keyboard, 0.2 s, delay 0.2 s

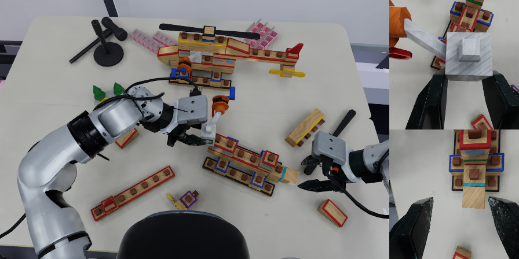R 236 561 152, -60 80 5, 34 20 92, 54. L 16 539 233, 70 71 -7, -6 -3 -100, 31. Camera 700, 0 91 42, 100 0 0

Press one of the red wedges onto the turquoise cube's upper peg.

R> d8 f4 s5 i1 e2 j2 L> d13 f1 e3 x31
